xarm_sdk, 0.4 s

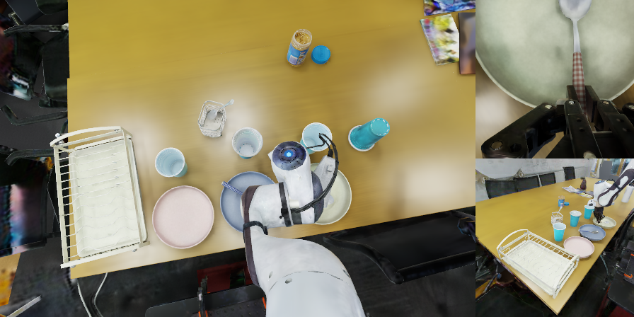R 469 -294 51, -16 -24 -96, -85 52 1, 14. Camera 433 -97 864, 22 -3 -98, -22 -98 -2
arm.set_servo_cartesian([469.0, -294.5, 51.5, 179.2, -16.6, -121.2])
arm.set_gripper_position(136)

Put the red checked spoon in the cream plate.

arm.set_servo_cartesian([480.9, -300.3, 47.2, 179.6, -16.4, -120.7])
arm.set_gripper_position(2)
